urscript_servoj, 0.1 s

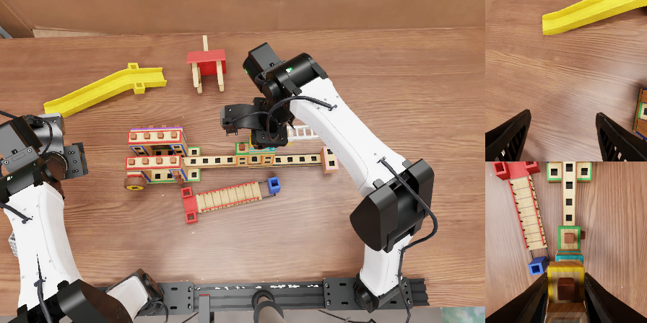R joints 31 116 110 -80 -13 -59, 332 -6 170, -2 24 -97, 100 2 -2, 31. L joints 31 76 57 -36 0 22, 300 430 170, 49 29 -82, 22 -95 -21, 65. Camera 27 32 872, 34 0 -94, -2 -100 -1
servoj([0.5473, 2.0190, 1.9241, -1.4029, -0.2257, -1.0247]) # right
rq_move(168) # right
servoj([0.5368, 1.3264, 0.9992, -0.6354, -0.0052, 0.3769]) # left
rq_move(70) # left

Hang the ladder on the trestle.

servoj([0.5660, 2.0266, 1.9532, -1.4230, -0.1758, -1.0026]) # right
rq_move(255) # right
